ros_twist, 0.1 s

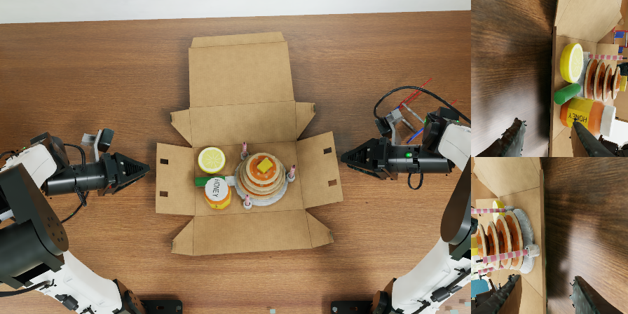R 322 -211 62, 20 82 -53, 0 -54 -84, 35. L 301 247 64, 29 -81 -50, 4 -52 86, 35. Camera 17 12 867, 36 3 -93, 0 -100 -3

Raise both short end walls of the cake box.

right_twist: {linear: {x: 0.016, y: 0.043, z: -0.025}, angular: {x: 0.07, y: -0.01, z: 0.02}}
right_gripper: {position: 0.035}
left_twist: {linear: {x: 0.024, y: -0.044, z: -0.031}, angular: {x: -0.01, y: -0.05, z: 0.00}}
left_gripper: {position: 0.035}
